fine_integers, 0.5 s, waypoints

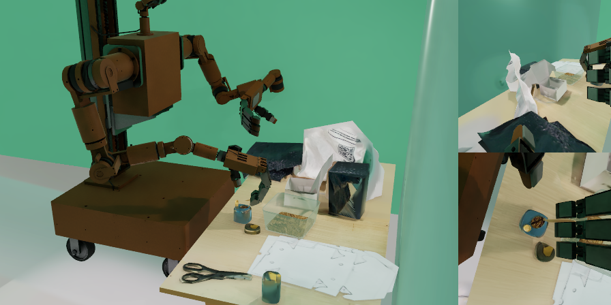R 441 -70 120, -37 5 -93, -74 59 32, 53, tips -132 -48 136, -153 -111 132, -129 -138 128, -106 -164 117. L 411 432 268, 93 2 -36, 15 -93 32, 121, tips -131 38 143, -217 178 106, -192 209 104, -162 233 93. Camera 982 -1742 915, -32 88 -34, 94 34 0
44103,-6980,11993,12534,-25139,-3031,5309,-13227,-4801,13558,-15292,-11061,13239,-12918,-13777,12818,-10633,-16404,11749,41143,43201,26784,24022,4609,16566,12100,-13134,3767,14314,-21684,17819,10631,-19228,20942,10384,-16200,23336,9270

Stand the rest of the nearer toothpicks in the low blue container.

43598,-7095,11652,12424,-25384,-2985,5295,-13225,-4776,13578,-15267,-11031,13193,-12900,-13751,12769,-10622,-16395,11753,41144,43202,26786,24014,4609,16564,12100,-13155,3757,14315,-21601,17760,10712,-19154,20885,10461,-16133,23280,9343
